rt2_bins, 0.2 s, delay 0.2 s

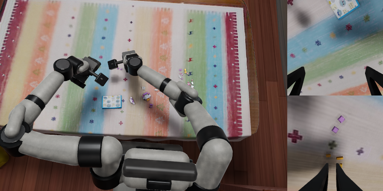R 514 136 43, 13 9 -99, 95 28 15, 11. L 388 306 184, 0 0 -100, -88 48 0, 89. Camera -4 39 1221, 29 1 -96, 5 -100 0

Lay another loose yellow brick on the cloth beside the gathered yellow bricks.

0 129 129 129 128 128 128 226 128 128 128 128 128 128 0
